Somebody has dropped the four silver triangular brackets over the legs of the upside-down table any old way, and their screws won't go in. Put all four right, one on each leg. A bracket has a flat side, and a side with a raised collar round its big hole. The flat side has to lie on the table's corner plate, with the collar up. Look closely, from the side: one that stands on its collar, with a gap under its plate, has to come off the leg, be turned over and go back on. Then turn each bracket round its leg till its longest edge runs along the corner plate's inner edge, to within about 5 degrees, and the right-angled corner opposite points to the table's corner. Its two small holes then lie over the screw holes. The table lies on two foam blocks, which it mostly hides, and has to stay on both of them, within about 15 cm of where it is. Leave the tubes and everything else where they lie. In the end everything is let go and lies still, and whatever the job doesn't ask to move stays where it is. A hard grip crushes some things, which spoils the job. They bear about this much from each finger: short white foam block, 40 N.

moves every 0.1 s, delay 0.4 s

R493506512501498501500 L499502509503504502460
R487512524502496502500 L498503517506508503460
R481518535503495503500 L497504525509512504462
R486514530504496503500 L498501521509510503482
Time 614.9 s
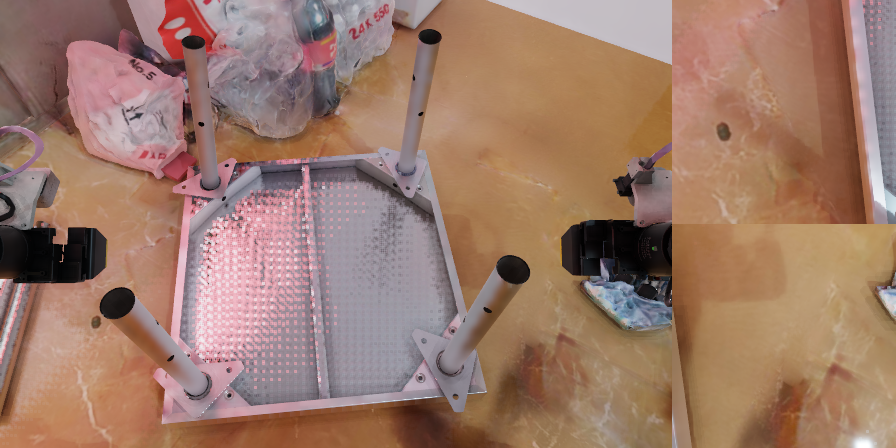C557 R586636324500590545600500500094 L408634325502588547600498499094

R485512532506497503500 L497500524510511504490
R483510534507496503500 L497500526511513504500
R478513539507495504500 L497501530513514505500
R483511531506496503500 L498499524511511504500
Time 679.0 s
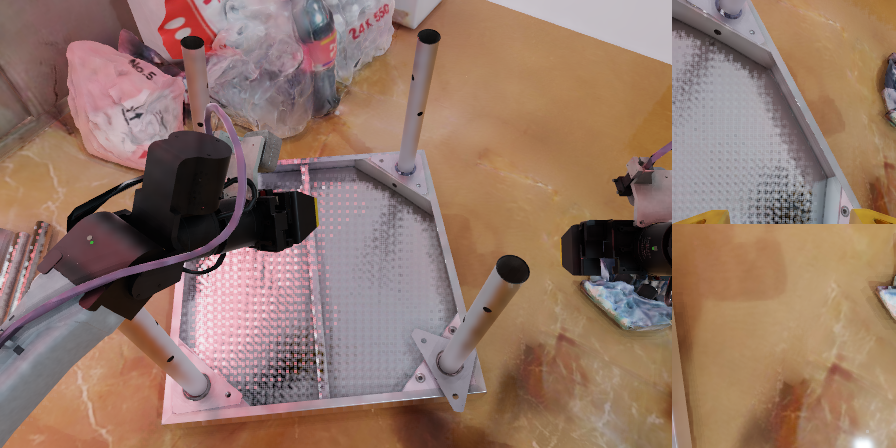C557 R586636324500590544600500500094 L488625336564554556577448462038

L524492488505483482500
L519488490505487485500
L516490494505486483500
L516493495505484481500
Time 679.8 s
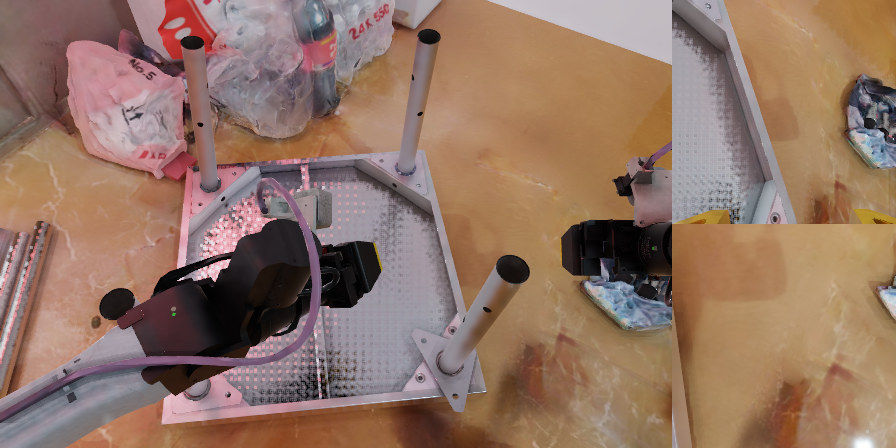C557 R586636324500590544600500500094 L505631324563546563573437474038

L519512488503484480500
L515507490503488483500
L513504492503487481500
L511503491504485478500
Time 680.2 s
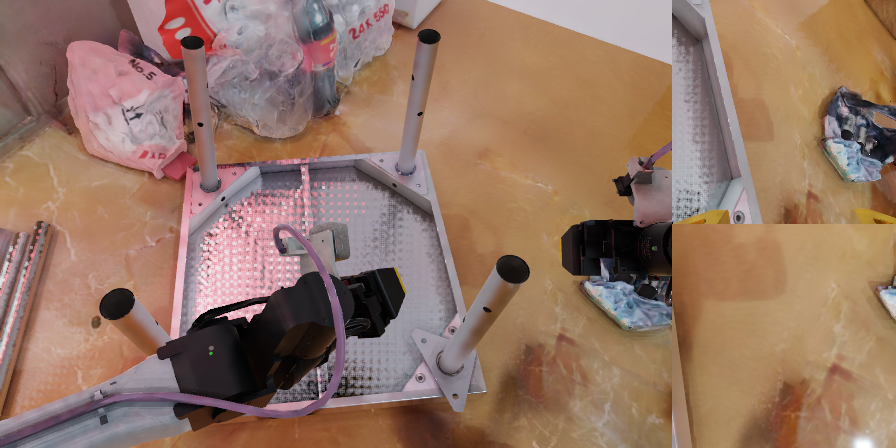C557 R586636324500590544600500500094 L513637318562538569567429480038

L514509486503484477500
L517516481502485477500
L515516481502485475500
L511511485502484474500
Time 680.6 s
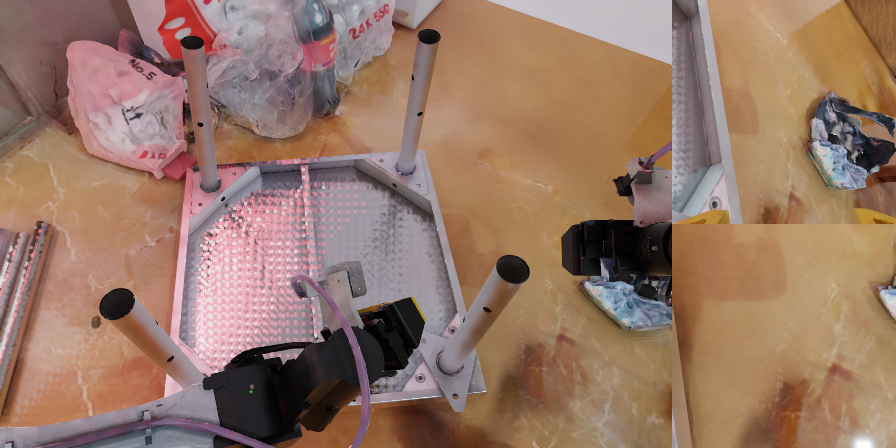C557 R586636324500590544600500500094 L519645312560532573561422485038

L511511484502484474500
L512511483501484473500
L511512483501485474500
L510515482500485474500
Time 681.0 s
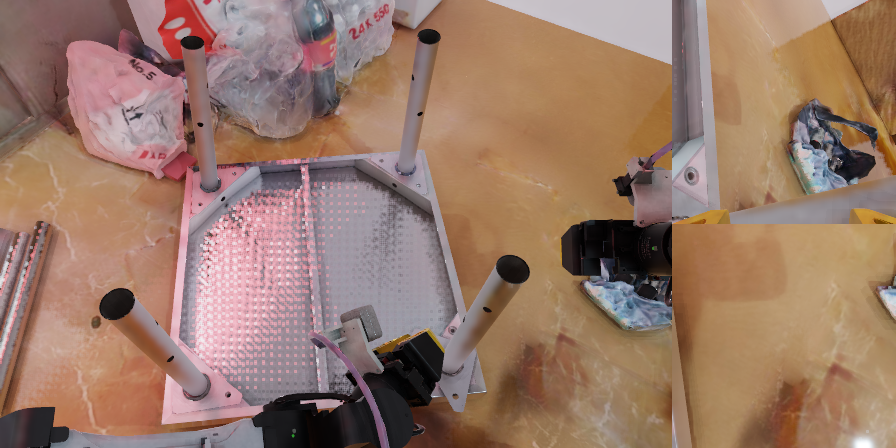C557 R586636324500590544600500500094 L527655304557524578551415489038

L509514483500486474500
L509511484500487474500
L506500489500489477500
L504495491500489478500
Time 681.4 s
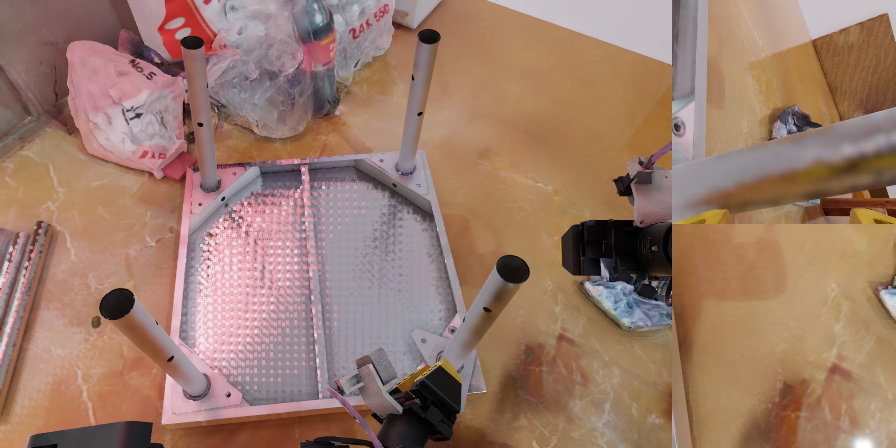C557 R586636324500590544600500500094 L533665296553515583538408493038

L502494492500490479500
L502498492499491482500
L500503492499493485500
L499501493499494487500
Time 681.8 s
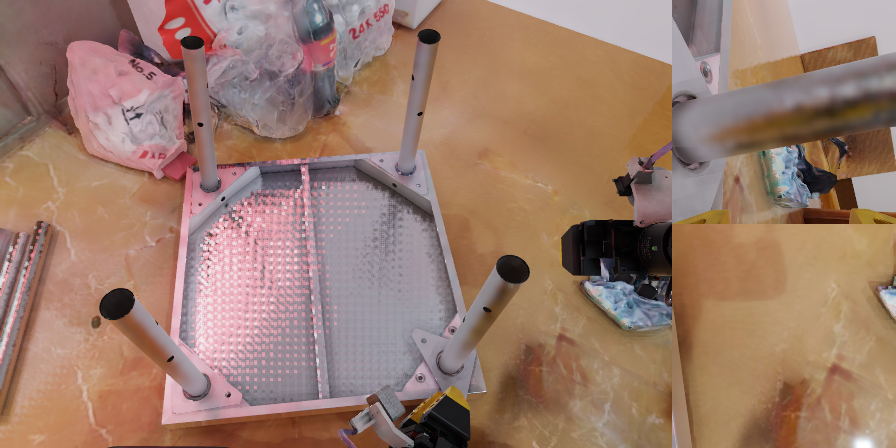C557 R586636324500590544600500500094 L538674291548508587525403495038

L499499494499494488500
L500499494499495489500
L500500494499495490500
L500501494499495490500
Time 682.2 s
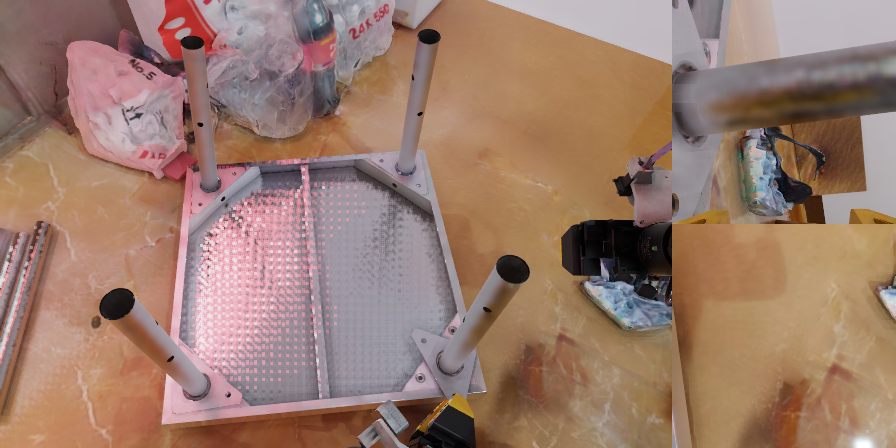C557 R586636324500590544600500500094 L540676288545503589515401496038

L499501494499496491500
L498499495499496493500
L497497497499497494500
L497496498499497494500
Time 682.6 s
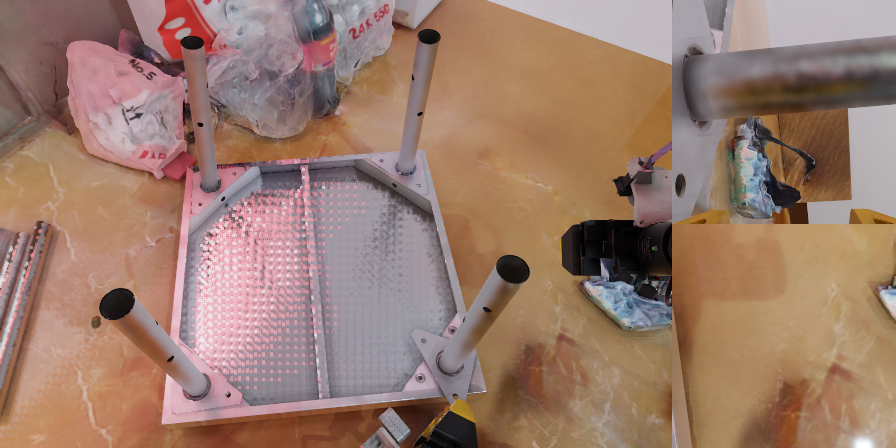C557 R586636324500590544600500500094 L541678287542501591508400497038

L497497498499497495500
L497497498500497495500
L497497498500498496500
L497498497500498496500
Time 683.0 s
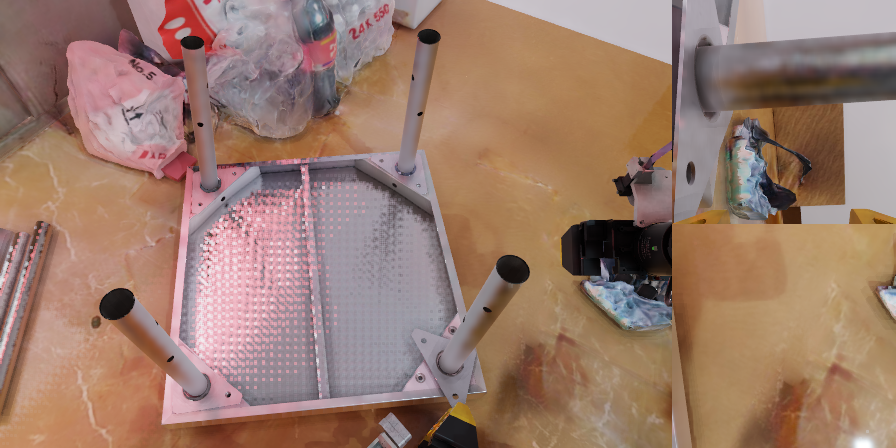C557 R586636324500590544600500500094 L542679286541500591506400497038

L497498497500498497500
L497498497500498498500
L497499498
L497499498
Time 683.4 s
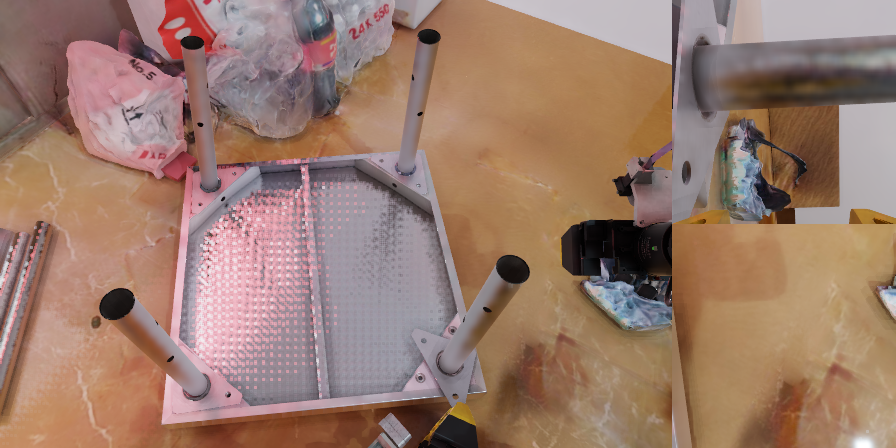C557 R586636324500590544600500500094 L542678286541499591503400498038

L497499497
L497499497
L497499498
L497499498
L497499497
L497499497
L497499498
L497499498
L497499497
L497499497
L497499498
L497499497
L497499497
L497499498
L497512496
L497522495
L497524495
L498519498
L499512501500498496500
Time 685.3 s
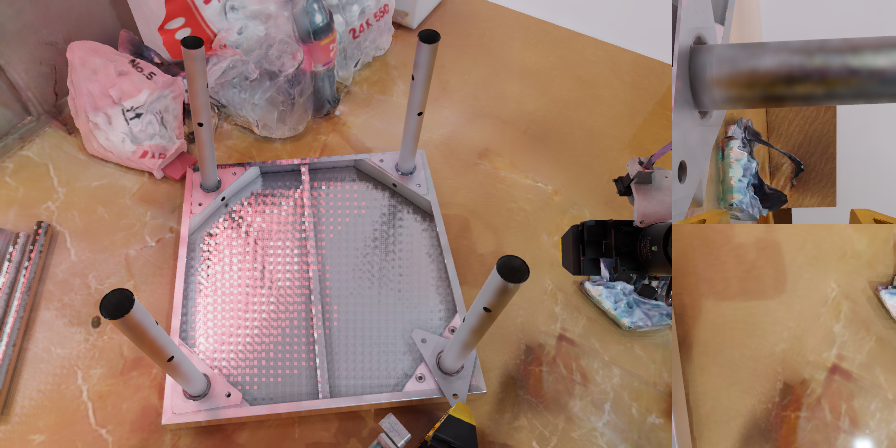C557 R586636324500590544600500500094 L542678286541499591502400498038

L499505502500498495500
L500503504500498496500
L501500506500498497500
L501499506500498497500
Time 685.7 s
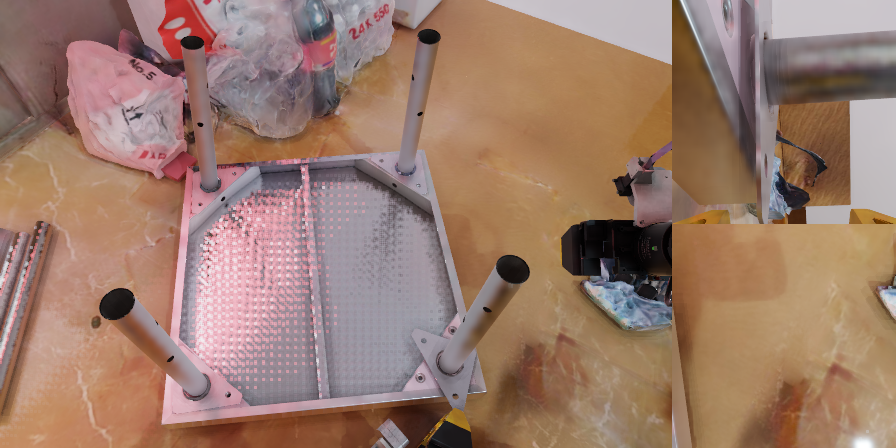C557 R586636324500590544600500500094 L542686286541500591505400498038

L500499509
L500500509
L501500509
L502500509
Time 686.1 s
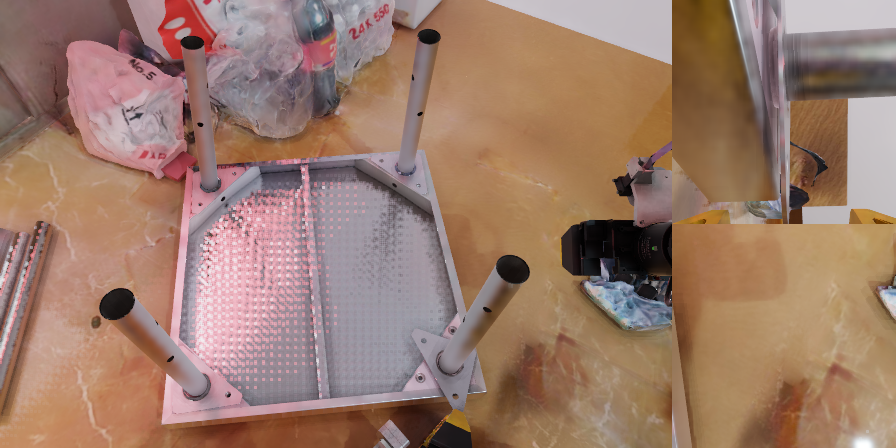C557 R586636324500590544600500500094 L542688286541499591503400498038

L502500509
L502500508
L501500506
L500501503
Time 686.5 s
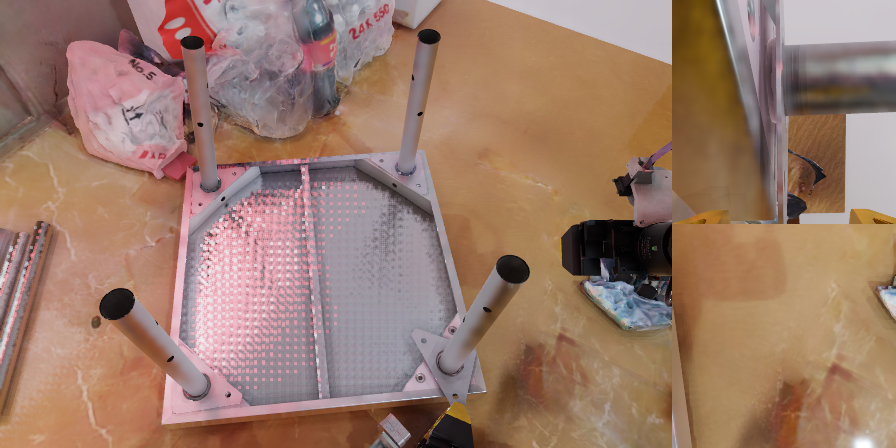C557 R586636324500590544600500500094 L543688289539499592502400498038

L500502501
L499502501
L499502501
L499502501
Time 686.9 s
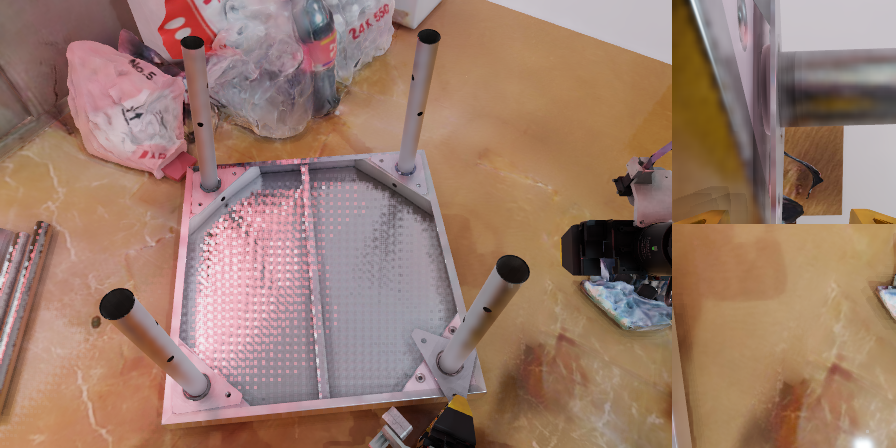C557 R586636324500590544600500500094 L544688291539499592501400498038

L499501501
L499502501
hold
hold
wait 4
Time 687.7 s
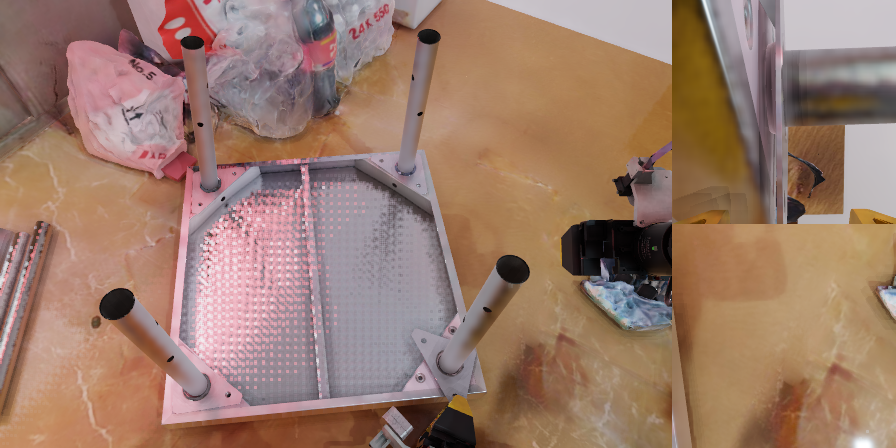C557 R586636324500590544600500500094 L544688291540499592501400498038

hold
hold
hold
L500499501500500499462
L500499500500500500462
L500499500500500500484
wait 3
L497478499
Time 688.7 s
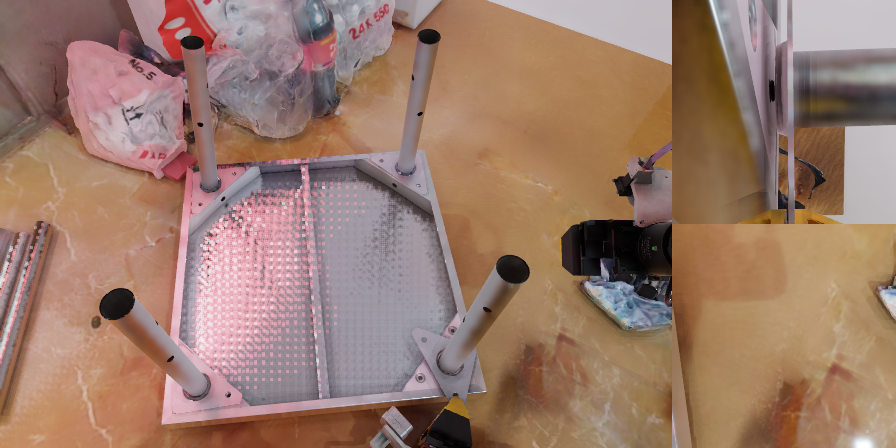C557 R586636324500590544600500500094 L544688291539499592501400498002

L495457498499501500498
L492436497
L491419496499502497498
L489417496499502496498
L487427495
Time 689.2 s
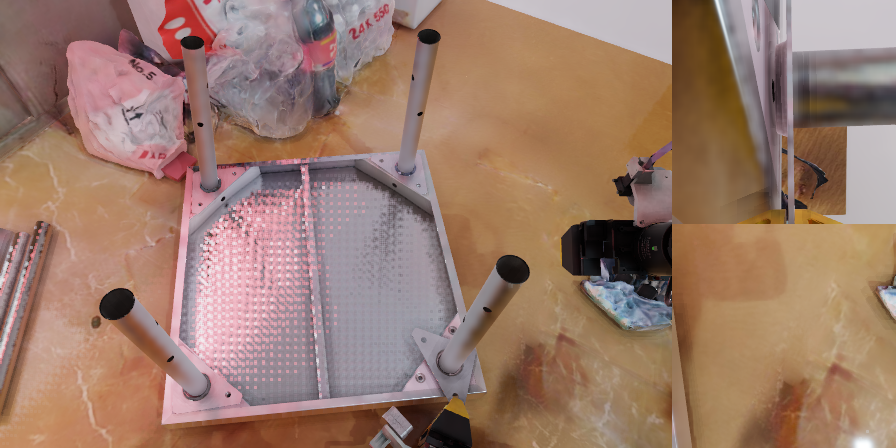C557 R586636324500590544600500500094 L544689291539499592502400498002

L486435495499501501498
L486433495
L485426496500499498498
L484422496500498497498
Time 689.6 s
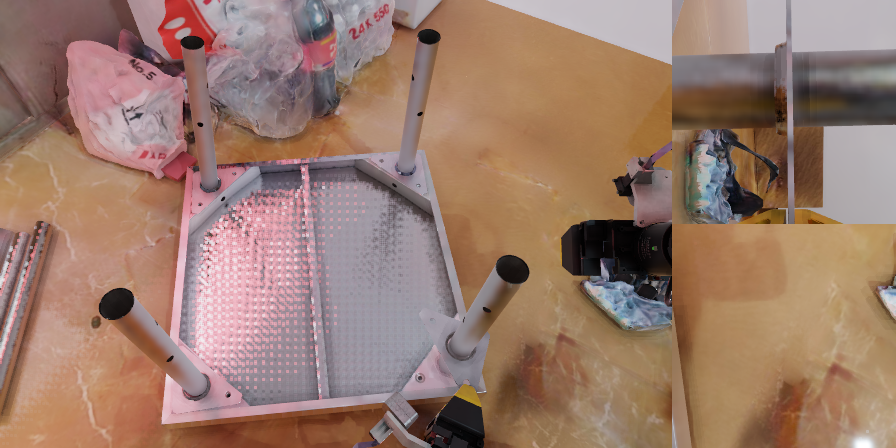C557 R586636324500590544600500500094 L543665291542499591501400498002

L485426496500498497498
L487431497500497499498
L487435497500497499498
L488436496
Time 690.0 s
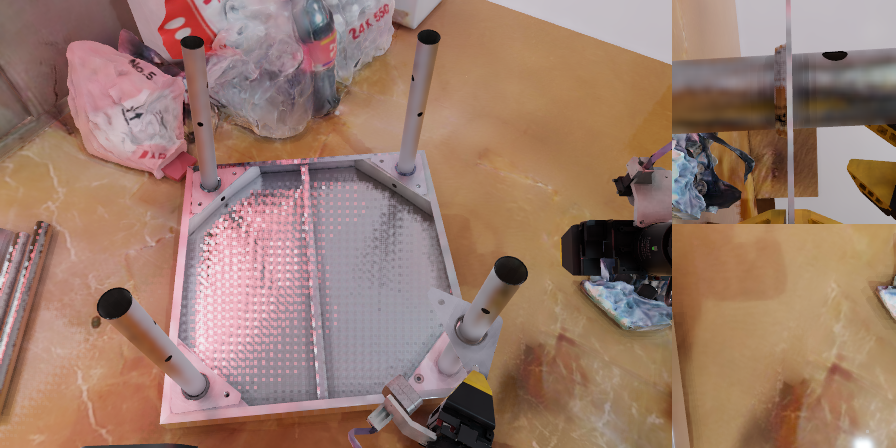C557 R586636324500590544600500500094 L542648291545500589504400498002

L487437496
L487437496
L487453496
L487470496
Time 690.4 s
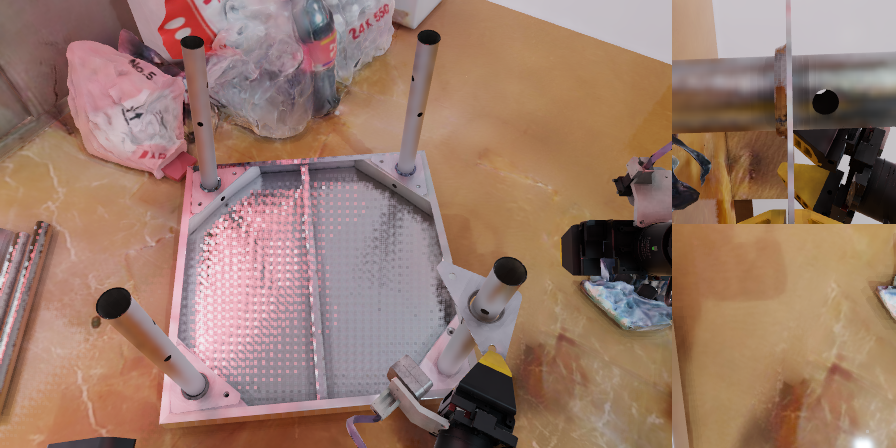C557 R586636324500590544600500500094 L542630291544499590502400498002

L487485496
L487486496
L487484496
L487483496500499497498
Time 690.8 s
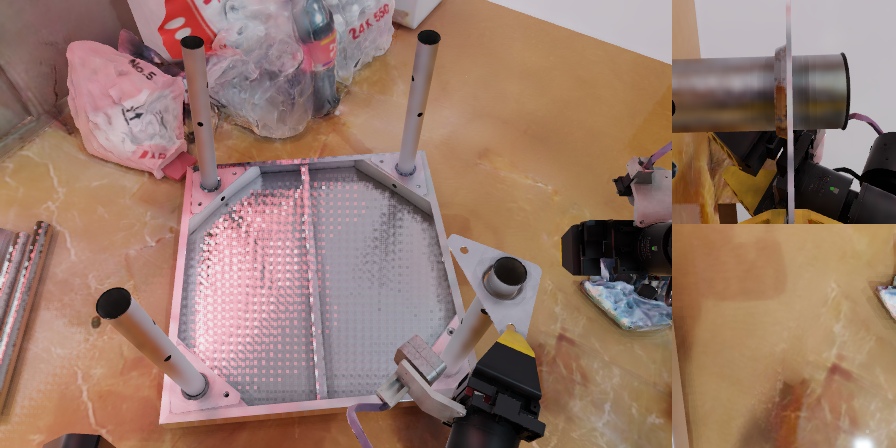C557 R586636324500590544600500500094 L542616291543499590501400498002

L487483496500499497498
L487482496500499497498
L488483496500499496498
L488483497500499496498
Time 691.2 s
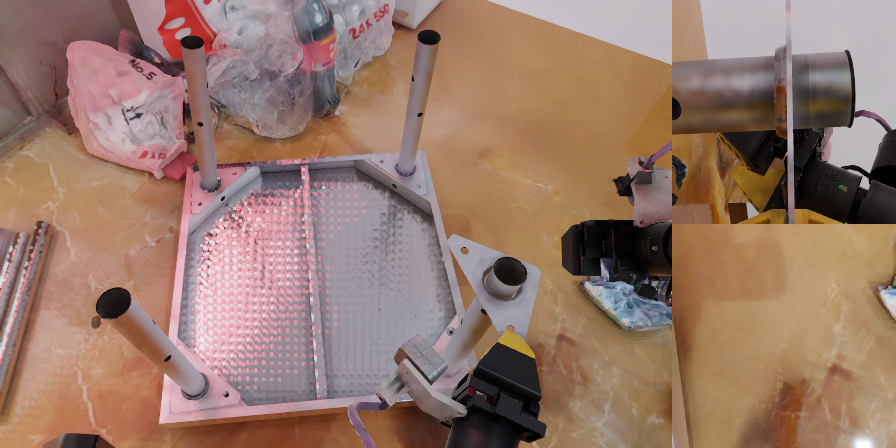C557 R586636324500590544600500500094 L542616291544500590504400498002

L488483497500499496498
L488483496500499496498
L488483496500499496498
L488483496500499496498
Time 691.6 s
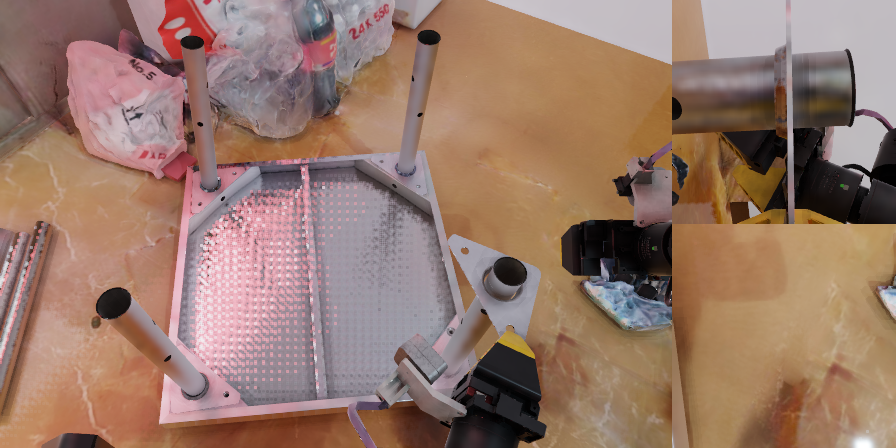C557 R586636324500590544600500500094 L542616291544501590505400498002

L488483496500499496498
L488483497500499496498
L488483497500498496498
L489484497500498496498
L490486498500498496498
L490486498500497496498
L490486498500497496498
L490476498500497495498
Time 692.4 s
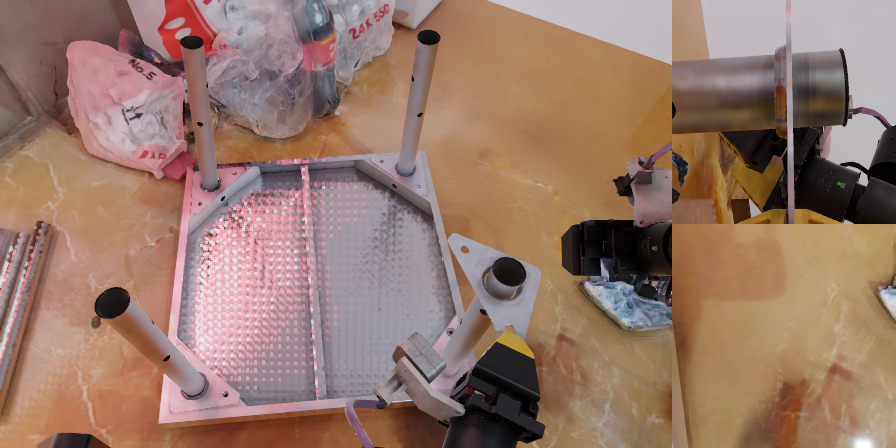C557 R586636324500590544600500500094 L542616290545501589506400498002

L490465498500497495498
L490452498500497495498
L491447498500497495498
L492464499509497518498
L498489499517499543498
L505511501524500564498
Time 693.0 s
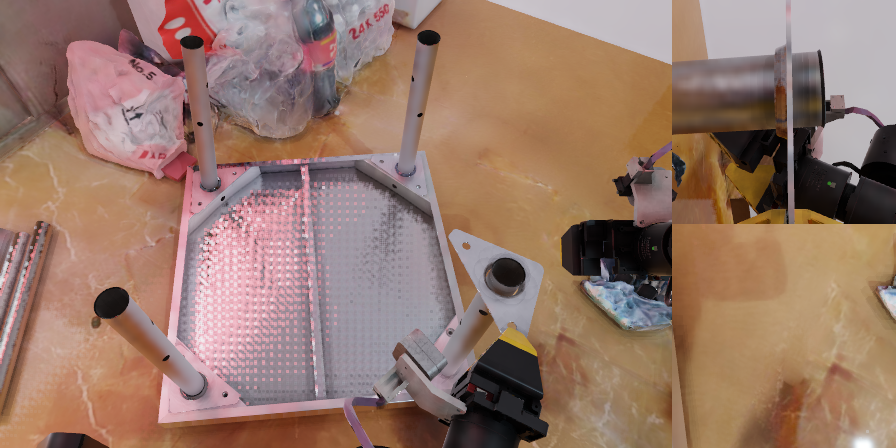C557 R586636324500590544600500500094 L541611290545501589505400498002

L508514500528501573498
L509511500530501575498
L509509500531501576498
L509508500531501577498
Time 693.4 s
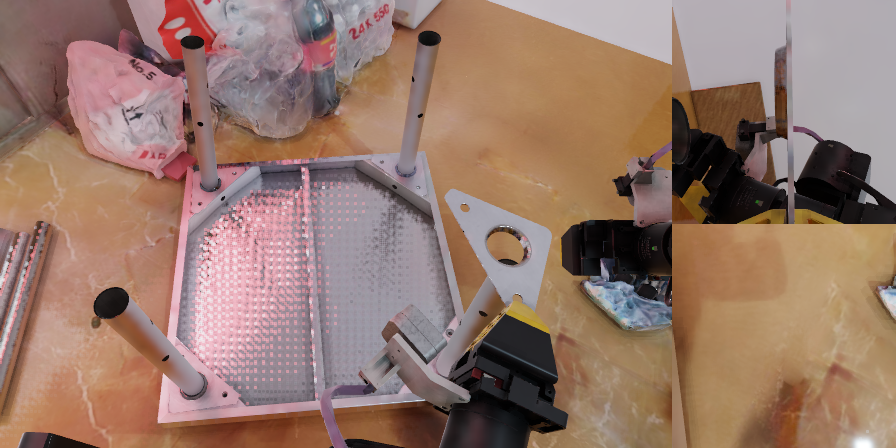C557 R586636324500590544600500500094 L537596290542497591510401492002

L509508500532501577498
L509508500532502577498
L510508500531502577498
L510508500531502577498
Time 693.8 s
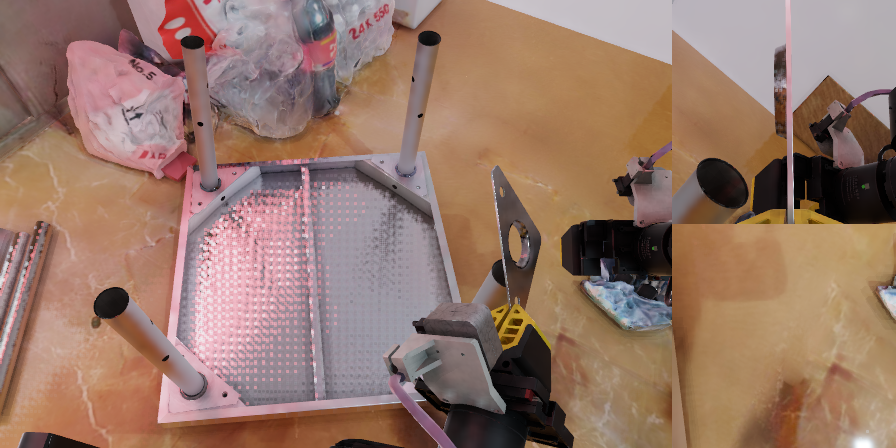C557 R586636324500590544600500500094 L536596290543500590568435467002

L510508500531502577498
L510507500531502576498
L510506500531502575498
L510505500531502575498
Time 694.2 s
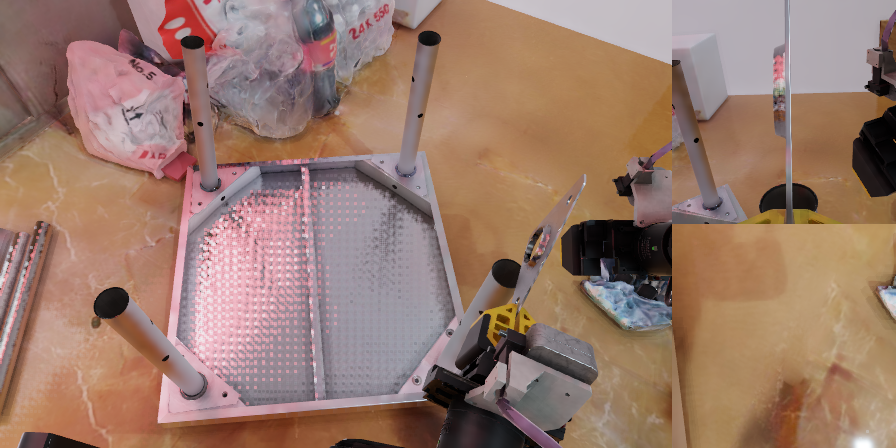C557 R586636324500590544600500500094 L536595290543501590590508457002

L510505500531502575498
L503506505522501554498
L496507510513500532498
L489507514507499515498
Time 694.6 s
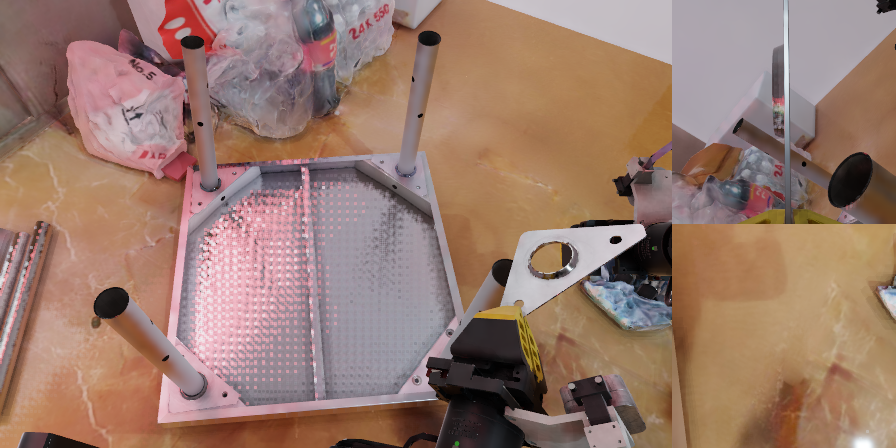C557 R586636324500590544600500500094 L538595290542503591549584474002

L483505516503498506498
L480498520501497499498
L480495519500498495498
L487497514500499494498
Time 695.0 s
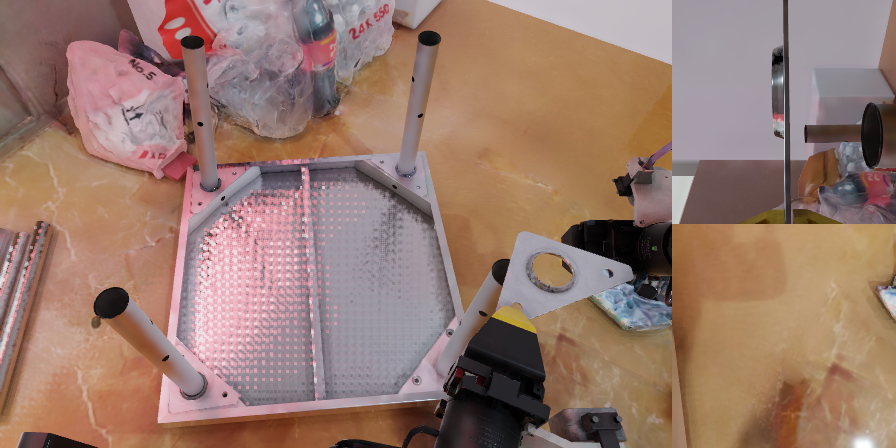C557 R586636324500590544600500500094 L538597290541504591498600496002

L491501511500500495498
L495504509500500495498
L498505508500500495498
L503505505500501495498
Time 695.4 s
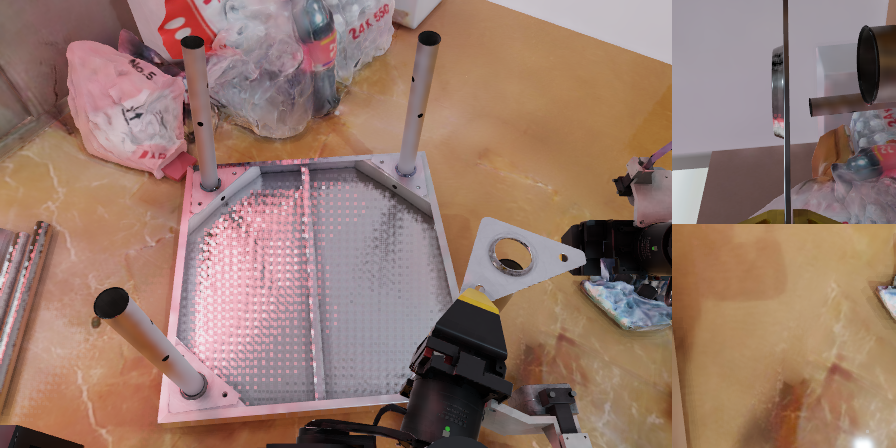C557 R586636324500590544600500500094 L531597295536505593492600498002

L506504501499501494498
L508505499499501494498
L509506497499501494498
L510507497499501494498
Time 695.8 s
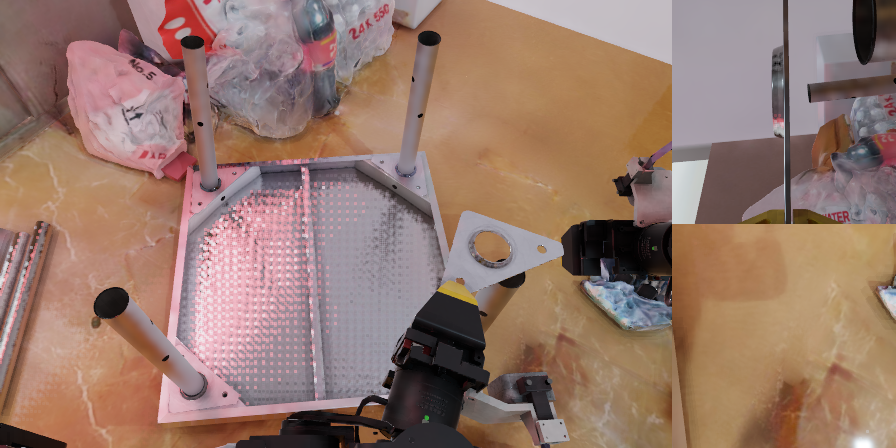C557 R586636324500590544600500500094 L528598297535504594491600499002

L511509496499501495498
L511510497499501495498
L511510499499501495498
L511510500499501496498
